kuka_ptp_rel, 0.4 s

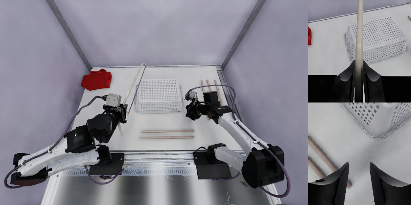R joints 11 63 38 -29 -26 -28, 249 -192 114, 45 54 -71, 76 -65 -2, 35. L joints -68 37 49 -27 -50 -11, 195 159 317, 94 -29 -17, -29 -96 0, 10. Camera -114 14 860, 51 1 -86, -1 -100 -2

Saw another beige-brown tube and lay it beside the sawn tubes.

R: PTP_REL {A1 -9.00, A2 5.87, A3 1.63, A4 5.15, A5 2.08, A6 3.25}
R: GRIP(35.6)
L: GRIP(0.0)
